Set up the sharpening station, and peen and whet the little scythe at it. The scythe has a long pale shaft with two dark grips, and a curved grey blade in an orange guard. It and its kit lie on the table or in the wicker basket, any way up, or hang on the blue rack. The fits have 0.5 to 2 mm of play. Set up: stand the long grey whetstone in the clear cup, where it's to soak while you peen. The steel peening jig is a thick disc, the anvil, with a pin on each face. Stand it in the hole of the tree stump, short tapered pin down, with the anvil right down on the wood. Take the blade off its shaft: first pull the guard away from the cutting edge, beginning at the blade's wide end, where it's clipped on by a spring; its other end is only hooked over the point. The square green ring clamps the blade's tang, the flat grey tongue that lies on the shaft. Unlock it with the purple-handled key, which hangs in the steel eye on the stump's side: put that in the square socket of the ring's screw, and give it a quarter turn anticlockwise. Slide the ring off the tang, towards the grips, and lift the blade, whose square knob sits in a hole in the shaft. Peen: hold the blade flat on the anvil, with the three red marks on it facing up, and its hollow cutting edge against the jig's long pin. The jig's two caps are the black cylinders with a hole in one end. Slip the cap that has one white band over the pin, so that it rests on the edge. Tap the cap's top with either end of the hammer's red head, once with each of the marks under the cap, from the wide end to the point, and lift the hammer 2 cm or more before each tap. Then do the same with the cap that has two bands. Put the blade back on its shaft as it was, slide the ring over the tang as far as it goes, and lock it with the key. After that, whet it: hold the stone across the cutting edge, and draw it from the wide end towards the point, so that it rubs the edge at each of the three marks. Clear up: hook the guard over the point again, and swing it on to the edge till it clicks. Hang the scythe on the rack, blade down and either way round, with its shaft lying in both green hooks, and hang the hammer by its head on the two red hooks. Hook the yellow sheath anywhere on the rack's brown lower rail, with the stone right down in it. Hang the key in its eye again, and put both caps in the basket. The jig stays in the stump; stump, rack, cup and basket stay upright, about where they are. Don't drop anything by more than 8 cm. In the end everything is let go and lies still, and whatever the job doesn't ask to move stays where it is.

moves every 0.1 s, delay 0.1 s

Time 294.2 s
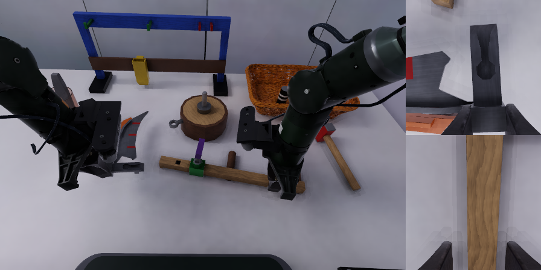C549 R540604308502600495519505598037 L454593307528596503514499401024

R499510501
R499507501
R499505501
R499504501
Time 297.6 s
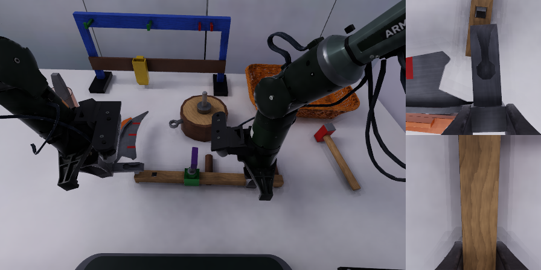C549 R527607310501600496501504600020 L454593307528596503514499401024

R488499500500491499490
R489499500500492499490
R489499500500492499490
R491499499499493499490
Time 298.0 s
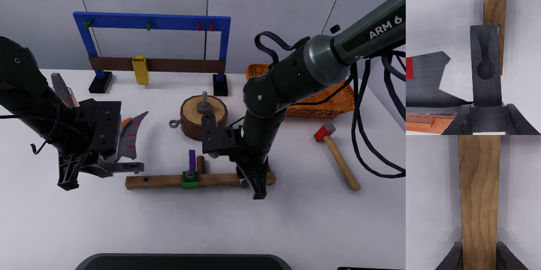C549 R524607310502600496495504600020 L454593307528596503514499401024

R491500499499493499490
R490501499500493499490
R491501499500494499490
R493501498500495499490
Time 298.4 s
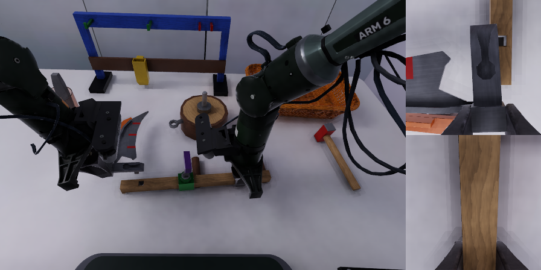C549 R521607310502600497490504599020 L454593307528596503514499401024

R496501498499496499490
R497501498499496499490
R497501498499496499490
R498501498499497499490
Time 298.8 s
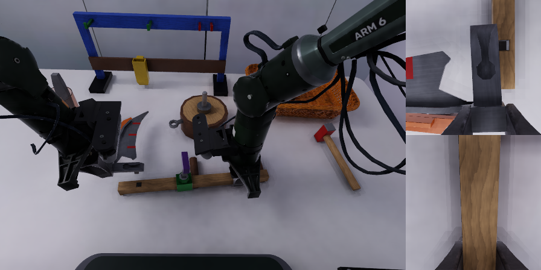C549 R521607311502600497489504599020 L454593307528596503514499401024

R498501498
R500501498
R501501498
R501501498
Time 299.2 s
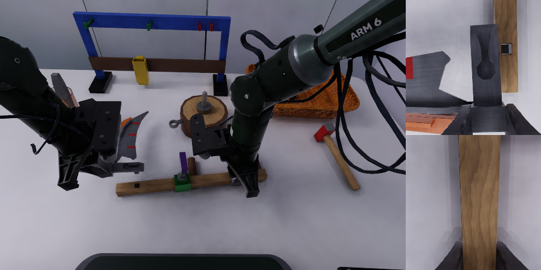C549 R520607311502600497487504599020 L454593307528596503514499401024

R501501498
R501501498
R501501498
R501501498
R501500498
R501500498 L500502494
R501501498 L500503490500501499490
L499504487
L500503489
